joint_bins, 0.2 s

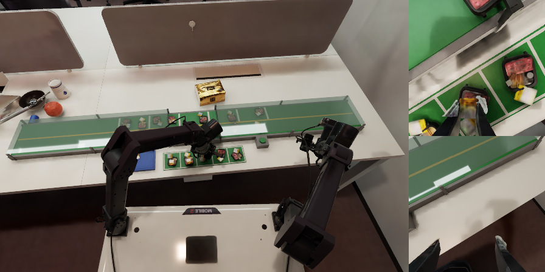R joints -35 51 48 -46 -7 -6, 225 -434 167, 57 -28 -77, -44 -90 0, 57. L joints -53 112 82 -43 -10 -22, 281 -22 34, 26 -13 -96, -48 -88 -1, 19. Camera -166 0 866, 54 -2 -84, -3 -100 1

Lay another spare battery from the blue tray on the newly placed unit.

128 128 128 128 128 128 168 128 130 127 130 128 128 0
